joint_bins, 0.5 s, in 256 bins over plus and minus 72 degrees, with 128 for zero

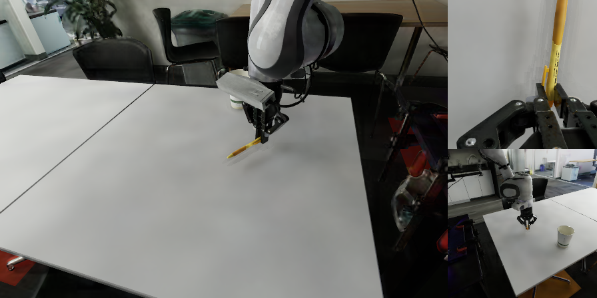R joints 13 42 -14 -124 38 165 88, 535 -57 35, 5 1 -100, 83 -55 3, 15. Camera 460 494 427, 25 -75 -61, -96 -26 -7

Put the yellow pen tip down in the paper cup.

160 128 86 137 87 105 146 0
